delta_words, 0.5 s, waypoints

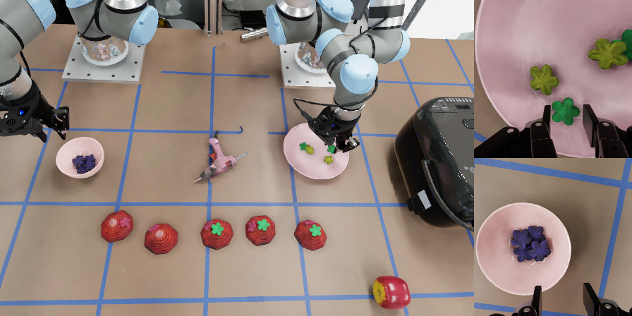R -420 681 431, 0 100 0, -98 0 -20, 43. L 345 769 489, 15 99 0, -58 8 81, 34. Camera 802, 6 87 49, 100 -7 0

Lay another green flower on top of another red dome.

R right 0 open 1 L right 2 down 10 tipaway 0 open 1
